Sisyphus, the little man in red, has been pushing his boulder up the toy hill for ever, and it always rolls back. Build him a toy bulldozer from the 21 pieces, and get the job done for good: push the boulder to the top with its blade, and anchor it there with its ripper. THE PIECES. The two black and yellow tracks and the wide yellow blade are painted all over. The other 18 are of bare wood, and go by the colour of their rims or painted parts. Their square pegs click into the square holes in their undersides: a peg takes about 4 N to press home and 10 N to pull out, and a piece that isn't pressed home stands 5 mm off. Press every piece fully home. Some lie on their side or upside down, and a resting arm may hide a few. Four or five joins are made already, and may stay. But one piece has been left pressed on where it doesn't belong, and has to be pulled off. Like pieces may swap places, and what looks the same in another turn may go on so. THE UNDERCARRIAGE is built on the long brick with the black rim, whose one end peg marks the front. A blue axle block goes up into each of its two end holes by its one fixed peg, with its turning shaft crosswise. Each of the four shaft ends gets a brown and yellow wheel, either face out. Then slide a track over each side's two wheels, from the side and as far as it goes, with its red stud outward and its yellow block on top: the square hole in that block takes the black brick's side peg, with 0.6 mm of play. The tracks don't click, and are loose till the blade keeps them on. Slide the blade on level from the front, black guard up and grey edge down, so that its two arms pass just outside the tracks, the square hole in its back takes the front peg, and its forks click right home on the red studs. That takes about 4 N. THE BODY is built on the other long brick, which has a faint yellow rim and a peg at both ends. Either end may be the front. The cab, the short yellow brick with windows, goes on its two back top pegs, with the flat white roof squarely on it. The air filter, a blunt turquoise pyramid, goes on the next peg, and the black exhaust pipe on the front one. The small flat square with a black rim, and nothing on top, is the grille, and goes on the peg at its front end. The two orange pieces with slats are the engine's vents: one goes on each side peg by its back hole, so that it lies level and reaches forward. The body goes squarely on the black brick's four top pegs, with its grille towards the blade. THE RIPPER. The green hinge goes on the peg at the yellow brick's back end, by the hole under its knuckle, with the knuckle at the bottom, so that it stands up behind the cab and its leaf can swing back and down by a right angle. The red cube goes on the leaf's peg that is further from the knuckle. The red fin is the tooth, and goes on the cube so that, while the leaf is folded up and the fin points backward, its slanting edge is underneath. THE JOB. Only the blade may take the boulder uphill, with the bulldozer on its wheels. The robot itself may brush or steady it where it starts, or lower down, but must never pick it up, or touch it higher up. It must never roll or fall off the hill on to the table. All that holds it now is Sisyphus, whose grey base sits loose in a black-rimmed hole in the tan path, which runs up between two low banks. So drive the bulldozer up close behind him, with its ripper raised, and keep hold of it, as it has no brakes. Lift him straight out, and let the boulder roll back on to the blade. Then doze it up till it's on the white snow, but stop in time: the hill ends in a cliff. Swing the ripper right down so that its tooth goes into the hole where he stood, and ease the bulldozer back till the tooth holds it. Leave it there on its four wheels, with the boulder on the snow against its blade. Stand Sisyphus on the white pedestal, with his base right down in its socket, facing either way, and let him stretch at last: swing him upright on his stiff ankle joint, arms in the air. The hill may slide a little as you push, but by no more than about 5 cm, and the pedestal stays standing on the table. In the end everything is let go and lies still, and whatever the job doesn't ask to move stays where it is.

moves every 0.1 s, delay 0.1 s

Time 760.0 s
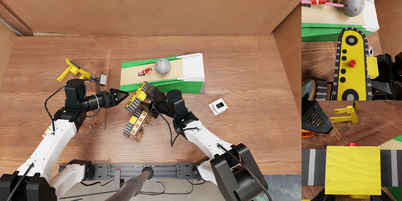C571 R487680317421541545553510584031 L469668318583538540549415479083

R504497510486514501490 L480493496502495500500
R505497509485515501490 L487495496502497500500
R506496509485516501490 L491497497
R507495509486516501490 L496501499500499500500
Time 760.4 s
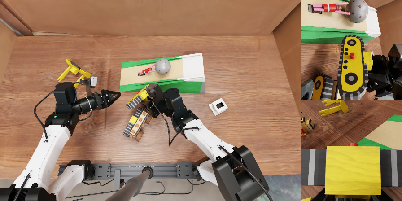C571 R489683318428551547564524573031 L462666317580538546550416482083

R507495508486517501490 L499505500498500499500
R508494507487517500490 L500505500
R508494507487517500490 L500503501
R510493507488518500490 L500503502
